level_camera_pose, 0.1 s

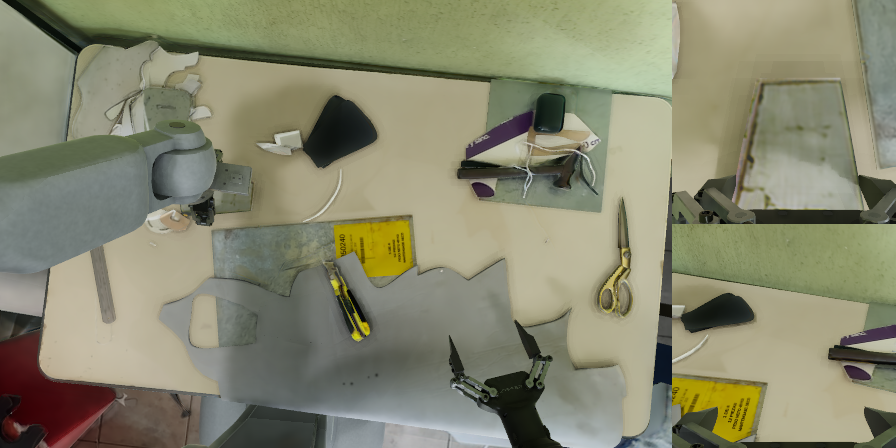R 223 717 -124, -19 57 80, 98 2 22, 102. L -228 866 104, -8 100 1, -12 0 -99, 89. Camera 914, 0 100 5, 100 0 0
R556679219481557580598502522102 L443716276492600501488500401089

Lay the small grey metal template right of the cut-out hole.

L445714272492600502476500403075
